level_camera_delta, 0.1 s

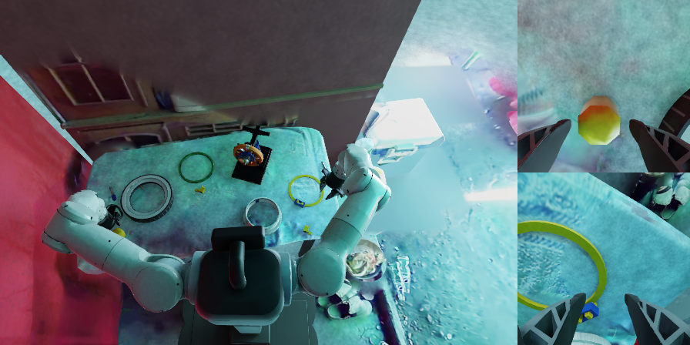R 291 1243 610, -30 94 -16, 48 0 -88, 42. L -605 1264 444, 1 100 0, 20 -1 98, 59. Camera 1320, 0 86 50, 100 0 0

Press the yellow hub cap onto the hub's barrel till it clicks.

R500500500500500500499 L500506498499500500499
